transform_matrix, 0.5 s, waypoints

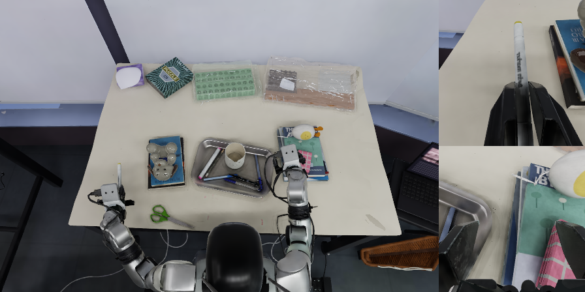R 423 -194 93, 82 4 -58, 17 -97 17, 74. L 289 397 105, 87 16 -47, 16 -99 -3, 12. Camera -29 23 1052, 45 3 -89, 2 -100 -2
right matrix: 0.553 0.168 0.816 0.423 0.233 -0.972 0.042 -0.194 0.800 0.167 -0.576 0.093; gripper: 0.074
left matrix: 0.465 0.162 0.870 0.289 0.049 -0.986 0.157 0.397 0.884 -0.030 -0.467 0.105; gripper: 0.012

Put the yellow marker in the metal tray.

right matrix: 0.453 -0.234 0.860 0.403 -0.069 -0.971 -0.228 -0.225 0.889 0.044 -0.456 0.099
left matrix: 0.380 -0.260 0.888 0.336 -0.166 -0.963 -0.211 0.260 0.910 -0.067 -0.409 0.140; gripper: 0.007
